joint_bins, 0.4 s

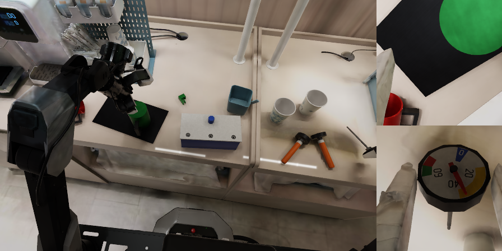R joints -32 131 -104 53 2 122, 373 -548 82, 16 -4 -99, -41 91 -10, 50. L joints -10 123 -107 49 2 47, 450 262 164, 36 1 -93, -78 -56 -30, 85. Camera 69 30 762, 45 4 -89, 10 -100 0

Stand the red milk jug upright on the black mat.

136 114 150 110 126 108 18 145 132 132 124 138 155 223
